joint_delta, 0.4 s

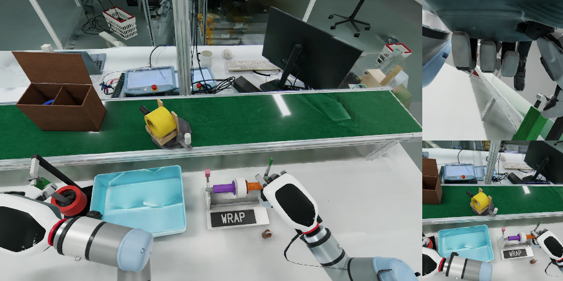R joints 7 -99 121 -140 -35 -164, 421 -182 159, 52 50 -69, 76 9 64, 23, tips 28 93 188, 29 132 192, 32 113 125, 3 132 142, -23 143 118. L joints -3 -118 -109 182 67 -70, 335 467 268, 78 38 -50, -41 91 4, 44, tips -21 88 197, -25 145 202, -19 114 125, -3 124 104, 16 127 84. Camera 154 25 818, 56 -4 -83, 1 -100 6

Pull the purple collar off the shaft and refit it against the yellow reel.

R500500506496500501477m500500500 L500500500500500500504t500500500i500499500
